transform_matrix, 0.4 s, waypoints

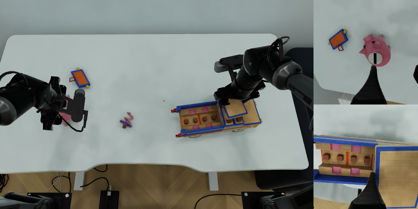R 308 -233 175, -2 -1 -100, 25 -97 0, 63. L 280 286 188, 25 6 -97, -97 8 -24, 59. Camera -3 6 854, 40 -1 -92, 0 -100 1
right matrix: 0.968 0.248 -0.021 0.308 0.248 -0.969 -0.007 -0.233 -0.022 0.001 -1.000 0.175; gripper: 0.063
left matrix: -0.058 -0.968 0.245 0.280 -0.995 0.076 0.064 0.286 -0.080 -0.240 -0.967 0.188; gripper: 0.059

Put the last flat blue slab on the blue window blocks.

right matrix: 0.985 0.172 -0.005 0.301 0.172 -0.985 -0.007 -0.242 -0.006 0.006 -1.000 0.165; gripper: 0.022
left matrix: -0.058 -0.968 0.245 0.280 -0.995 0.076 0.065 0.286 -0.082 -0.240 -0.967 0.188
